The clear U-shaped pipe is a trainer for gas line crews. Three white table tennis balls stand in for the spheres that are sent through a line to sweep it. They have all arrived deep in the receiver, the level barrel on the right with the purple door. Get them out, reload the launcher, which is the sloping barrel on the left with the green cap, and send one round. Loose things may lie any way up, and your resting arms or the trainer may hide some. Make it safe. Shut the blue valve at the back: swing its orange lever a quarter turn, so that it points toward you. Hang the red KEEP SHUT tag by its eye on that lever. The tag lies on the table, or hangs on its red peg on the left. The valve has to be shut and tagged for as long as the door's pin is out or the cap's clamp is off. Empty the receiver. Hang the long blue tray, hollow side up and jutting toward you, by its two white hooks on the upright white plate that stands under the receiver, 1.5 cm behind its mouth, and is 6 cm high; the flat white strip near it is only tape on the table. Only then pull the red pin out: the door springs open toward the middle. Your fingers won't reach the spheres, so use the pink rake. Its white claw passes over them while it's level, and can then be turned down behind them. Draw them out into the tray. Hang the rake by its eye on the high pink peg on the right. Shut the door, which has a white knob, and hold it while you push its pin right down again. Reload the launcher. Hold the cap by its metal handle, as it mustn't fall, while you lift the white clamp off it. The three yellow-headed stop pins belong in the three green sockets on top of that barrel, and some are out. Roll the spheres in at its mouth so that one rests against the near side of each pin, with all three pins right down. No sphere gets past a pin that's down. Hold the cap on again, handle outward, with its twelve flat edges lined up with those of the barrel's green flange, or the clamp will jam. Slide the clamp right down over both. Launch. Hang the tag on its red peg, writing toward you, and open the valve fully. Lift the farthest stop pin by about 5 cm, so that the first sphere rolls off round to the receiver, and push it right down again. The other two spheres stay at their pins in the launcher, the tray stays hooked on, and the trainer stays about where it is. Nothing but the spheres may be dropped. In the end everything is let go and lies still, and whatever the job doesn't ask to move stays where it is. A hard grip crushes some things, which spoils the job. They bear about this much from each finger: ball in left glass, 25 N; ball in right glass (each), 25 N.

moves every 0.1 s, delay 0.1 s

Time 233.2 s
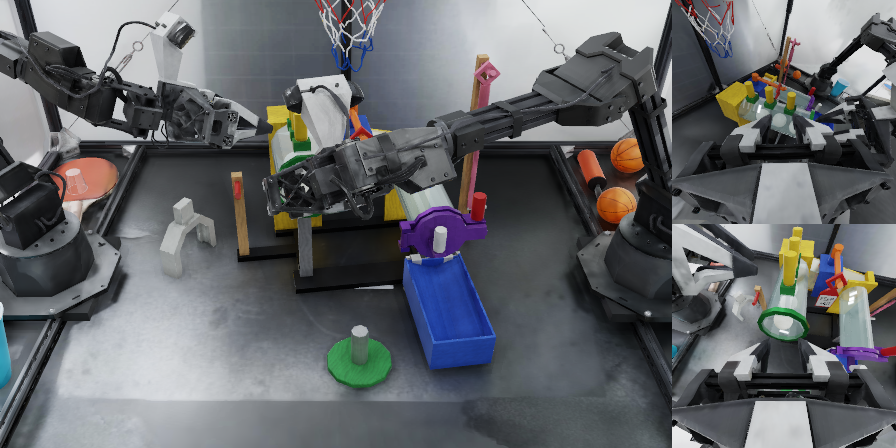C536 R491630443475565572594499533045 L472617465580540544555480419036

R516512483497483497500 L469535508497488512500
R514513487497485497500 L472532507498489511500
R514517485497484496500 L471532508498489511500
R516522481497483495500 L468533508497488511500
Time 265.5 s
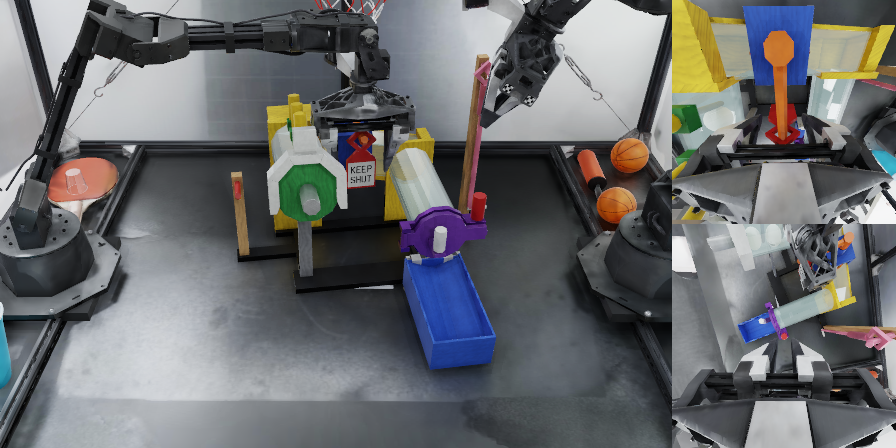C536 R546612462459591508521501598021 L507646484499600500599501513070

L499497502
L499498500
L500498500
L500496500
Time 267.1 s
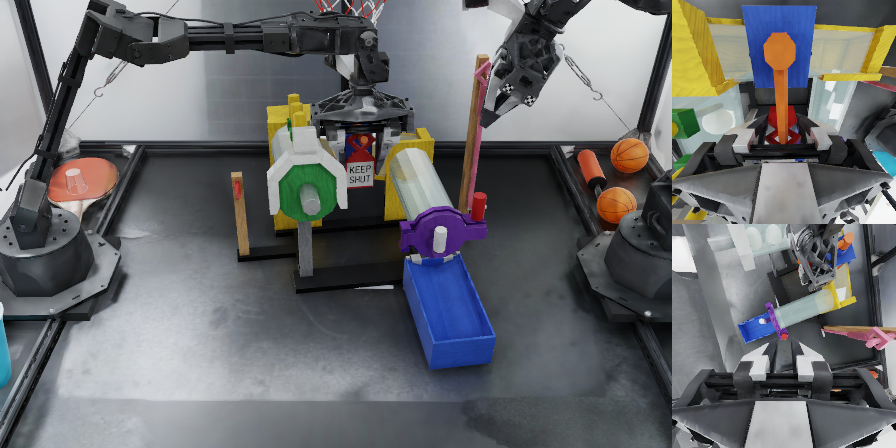C536 R546612462459591508521501598021 L507647483499600500599501512046

L500496501
L501497500
L501498500
L501497500
L501497500
L501498500
L501498500
L501498500
L501498500
L501498500
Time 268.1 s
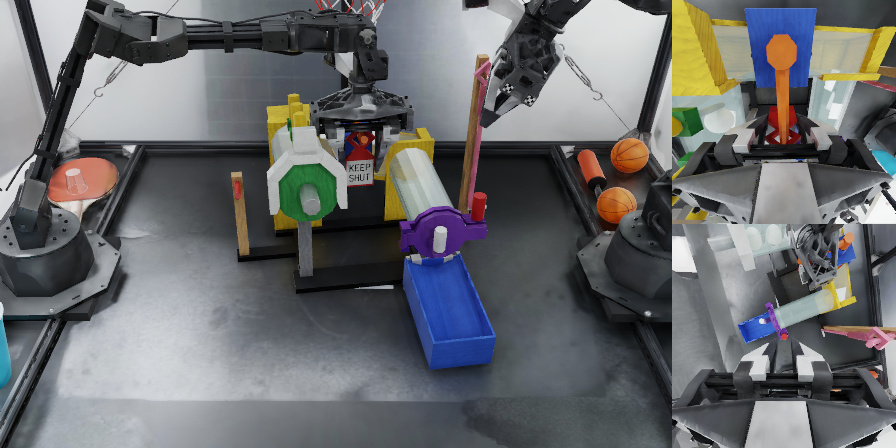C536 R546612462459591508521501598021 L507646484499600500599501513046

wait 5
L502493496501501499490
L503488492501501498490
L503489490
L502493490
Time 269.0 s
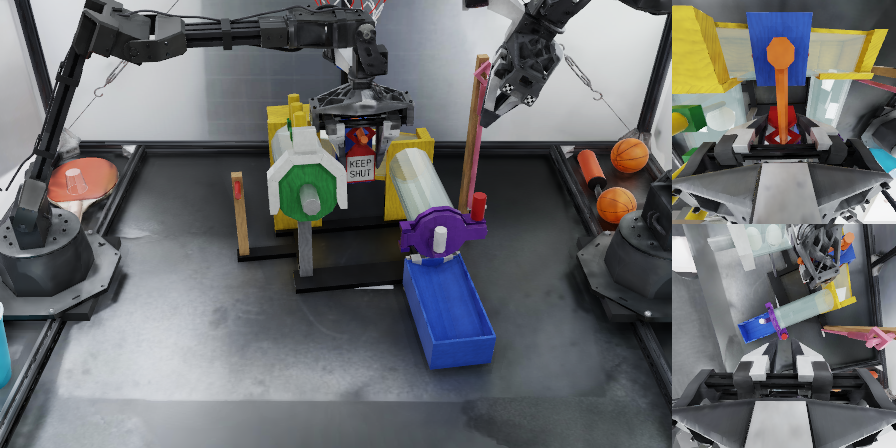C536 R546612462459591508521501598021 L507644484500600500599500513046

L502498491
L502501492500501500490
L501503493
L500503493500501501490
L500502493
L500503493
L500503493
L500503493
L500503493
L500503493
L500503493
L501502493
L501502494
L500503494
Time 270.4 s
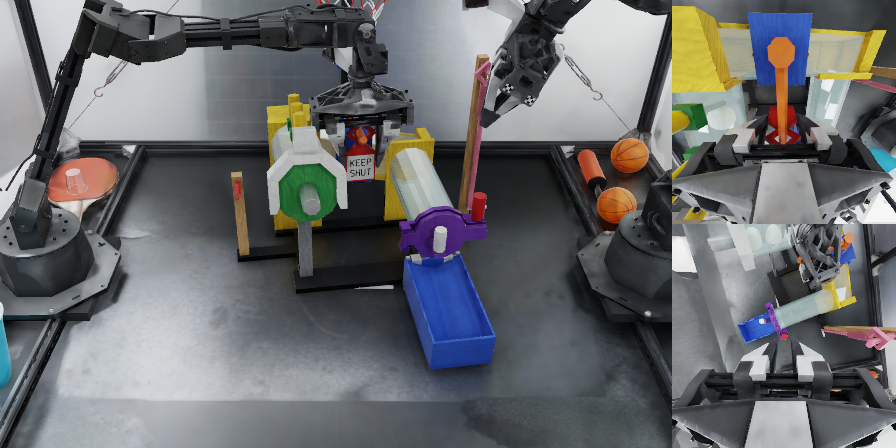C536 R546612462459591508521501598021 L507644484500600501599500513046

L501503494
L501502494
L501503494
L501503490
L501503486
L502502483
L502502480
L501502484
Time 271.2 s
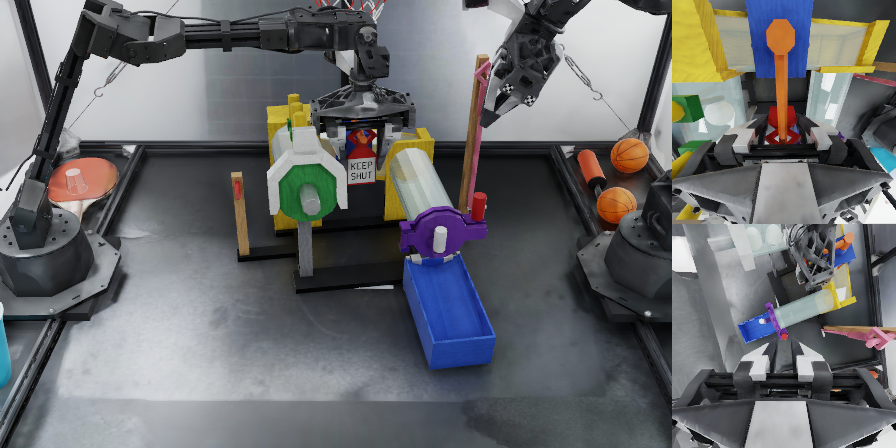C536 R546612462459591508521501598021 L507644481500600501599500513046

L502501480
L502501480
L503500478
L503500475499503500490
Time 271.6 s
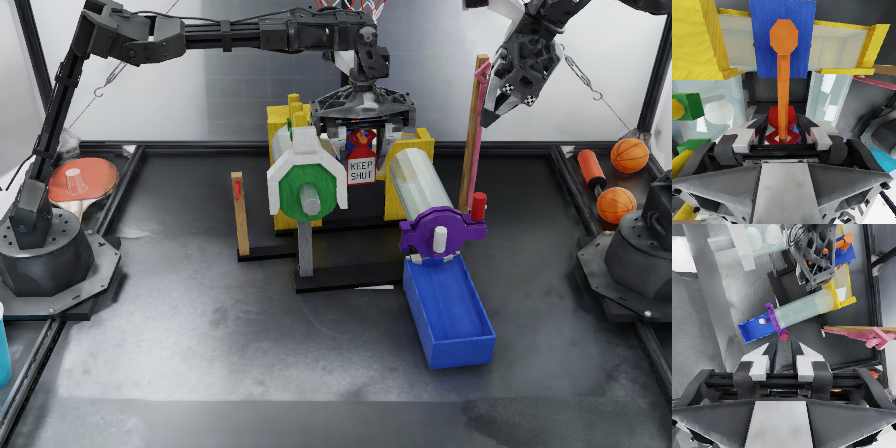C536 R546612462459591508521501598021 L507644482500600502599500515046

L504499473499503500490
L504498471498504500490
L504497468498504500490
L504497468498505500490
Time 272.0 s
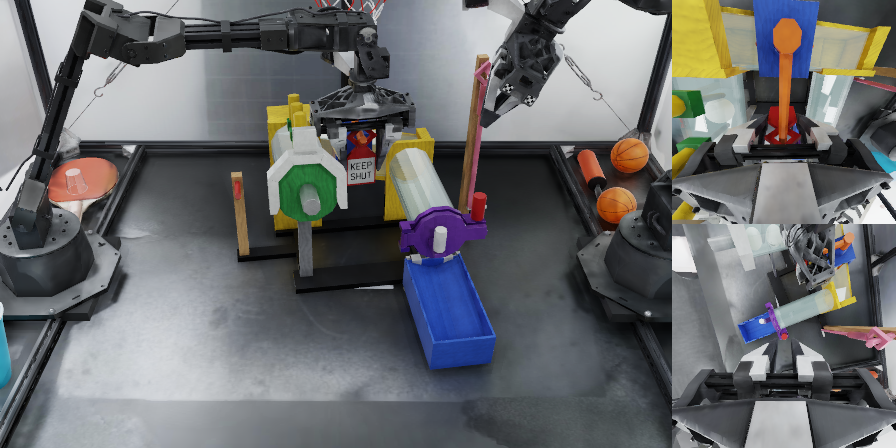C536 R546612462459591508521501598021 L507644481499600502598500517046

L505497469498505500490
L505497470498505500490
L506496471498506499490
L506497472498506499490
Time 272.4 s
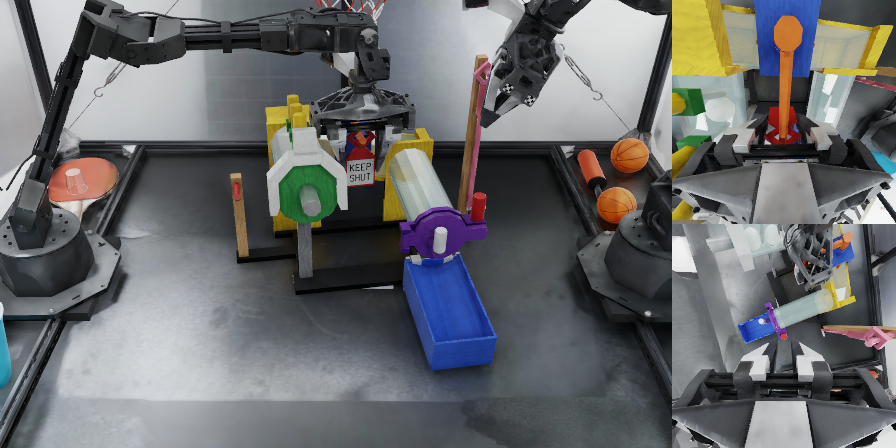C536 R546612462459591508521501598021 L507644480498600502598501518046

L506497472498506499490
L506497472498506499490
L506497472498506499490
L506497472498506499490
L506497472498506499490
L506497472498506499490
L506497472498506499490
L506497472498506499490
L506497472498506499490
L506497472498506499490
L500500500500500500490
hold
L501500497
L500500497
L500501499
L500503500
L500503500
L499503500
L499503500
L499502500
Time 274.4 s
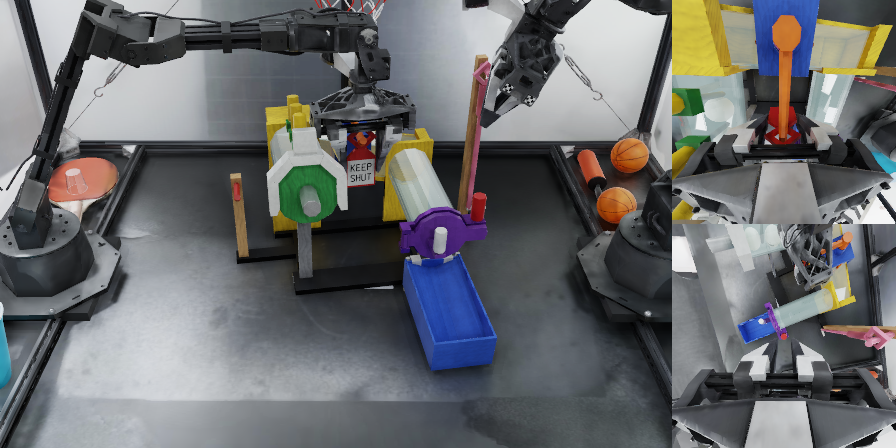C536 R546611462459591508521501598021 L507644480499600502598501518046

L499503500
L499503500
L499503500
L499503500
L499503500
L499502500
L499502500
L499502501
L499502501
L499502501
L499501501
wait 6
L500502498
L501501495
L501500493
L501500492
